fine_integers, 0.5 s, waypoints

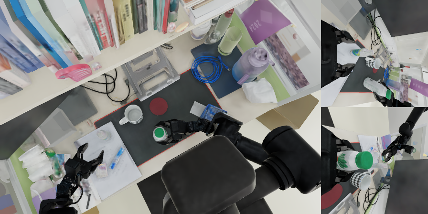R 244 15 116, 29 82 -50, 94 -34 0, 58. L 318 287 122, 51 -69 -52, -80 -60 0, 68. Camera 168 48 1154, 17 -9 -98, -48 -88 0
24406,1540,11605,-18937,-13244,-10909,5843,31824,28694,12225,21505,-10817,12109,6822

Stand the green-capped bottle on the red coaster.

24805,1314,12415,-18962,-13394,-10785,1700,31798,28666,12221,21502,-10837,12090,7024
